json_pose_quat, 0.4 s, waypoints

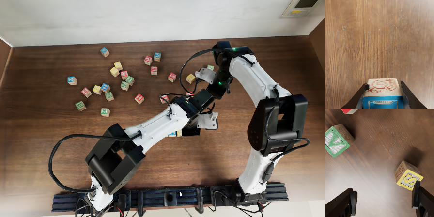R 406 -210 90, 0 -1 -100, 83 -56 0, 61. L 258 -104 67, 1 -28 -96, -100 0 -1, 30. Camera 70 25 794, 36 -1 -93, -4 -100 0
{"right": {"position": [0.406, -0.210, 0.090], "rotation": [0.003, 0.882, 0.471, -0.002], "gripper": 0.061}, "left": {"position": [0.258, -0.104, 0.067], "rotation": [0.094, 0.700, -0.701, 0.103], "gripper": 0.030}}

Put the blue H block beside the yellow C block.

{"right": {"position": [0.406, -0.211, 0.090], "rotation": [0.002, 0.885, 0.467, -0.002], "gripper": 0.062}, "left": {"position": [0.262, -0.101, 0.031], "rotation": [0.091, 0.711, -0.692, 0.088], "gripper": 0.018}}
